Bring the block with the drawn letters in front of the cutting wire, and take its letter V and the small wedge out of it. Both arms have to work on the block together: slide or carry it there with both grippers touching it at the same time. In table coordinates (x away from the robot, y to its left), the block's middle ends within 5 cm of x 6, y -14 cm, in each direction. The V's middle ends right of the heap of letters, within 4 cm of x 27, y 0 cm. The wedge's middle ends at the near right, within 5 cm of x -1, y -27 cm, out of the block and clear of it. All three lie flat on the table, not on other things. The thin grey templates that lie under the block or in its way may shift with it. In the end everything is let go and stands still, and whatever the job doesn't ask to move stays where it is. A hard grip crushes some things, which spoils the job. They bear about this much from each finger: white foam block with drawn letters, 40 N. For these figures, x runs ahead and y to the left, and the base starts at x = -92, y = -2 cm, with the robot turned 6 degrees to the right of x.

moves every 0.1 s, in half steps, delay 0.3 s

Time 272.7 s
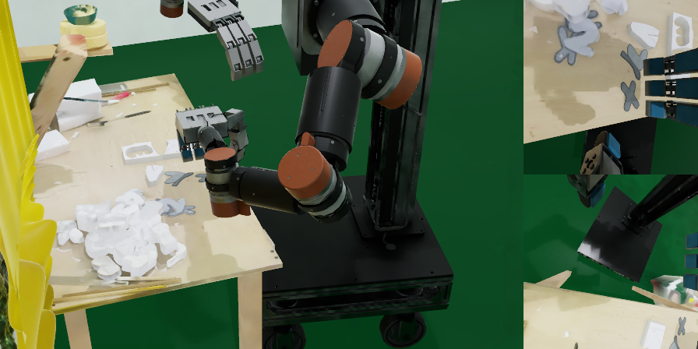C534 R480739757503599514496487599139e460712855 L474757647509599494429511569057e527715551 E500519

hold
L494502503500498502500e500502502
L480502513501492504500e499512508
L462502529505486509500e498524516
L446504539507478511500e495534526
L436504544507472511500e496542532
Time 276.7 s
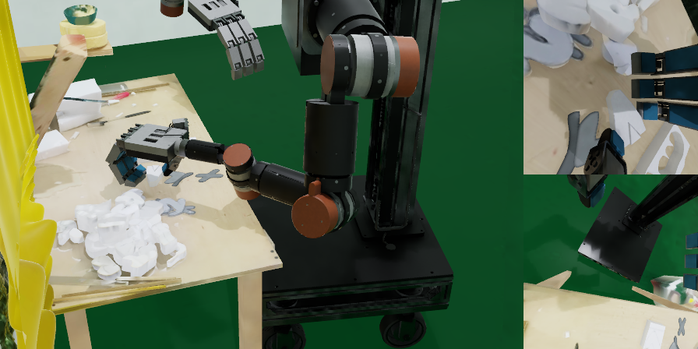C534 R480739758503599514496487599139e460712856 L431773655496600500401496488023e537749588 E500519

L500474500
L500474500
L500486500
hold
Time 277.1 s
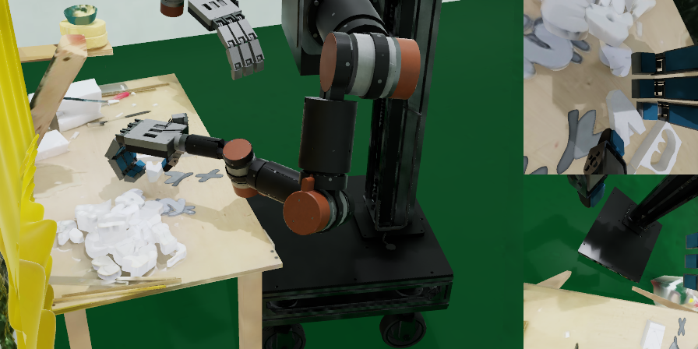C534 R480739758503599514496487599139e460712856 L431769655496600500401496488023e533746584 E500519

hold
hold
hold
L477496491500494502500e492504513
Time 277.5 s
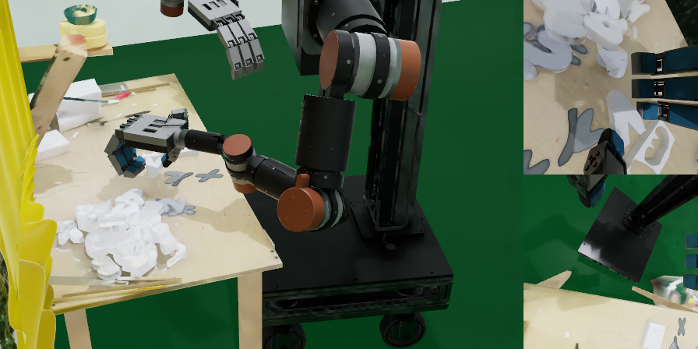C534 R480739758503599514496487599139e460712856 L431766655496600500401496488023e531745583 E500519

L423490470497478506500e476512547
L378488447499464506500e459516583
L371492438502458500500e450510600
L396502446503462494500e455502595
L440504470505478495500e471498565
L479502491504492499500e491498525
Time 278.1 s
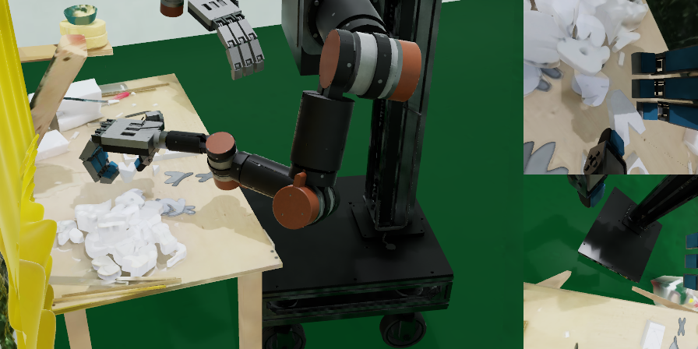C534 R480739758503599514496487599139e460712856 L413765646494600497405493469023e526746593 E500519

hold
hold
hold
hold
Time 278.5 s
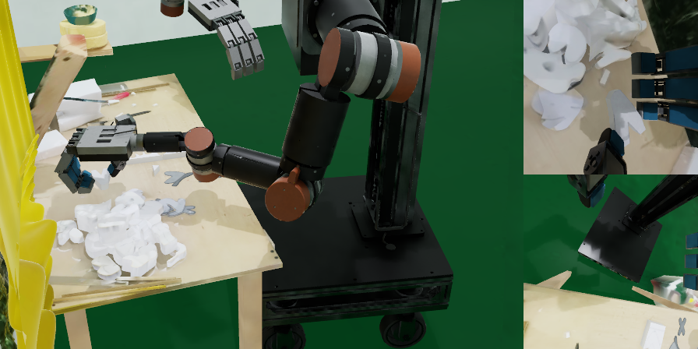C534 R480739758503599514496487599139e460712856 L401766641496600499410496456023e520747605 E500519

L500510500
L500522500
L500526500
L500524500
